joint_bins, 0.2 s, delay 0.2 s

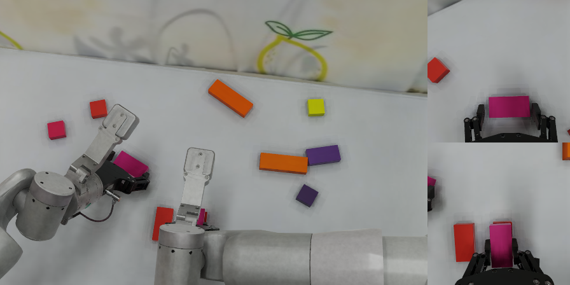R joints 64 9 -103 -95 132 -7 -78, 345 61 40, 36 0 -93, 1 -100 0, 29. L joints -15 48 43 -100 -56 44 12, 443 200 23, 52 -24 -82, -43 -90 -1, 70. Camera 157 5 1023, 33 4 -94, 12 -99 0

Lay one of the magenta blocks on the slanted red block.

128 128 127 127 127 127 129 156 128 128 128 127 128 129 128 248
